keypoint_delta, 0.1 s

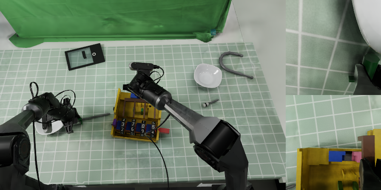R 6 736 379, 4 92 38, 100 -1 -9, 15. L -280 845 290, 19 98 6, -23 -1 97, 16. Camera 860, 0 90 44, 100 0 0

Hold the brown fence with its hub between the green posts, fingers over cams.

R489501482513498502483499504 L500500500504500485496500515
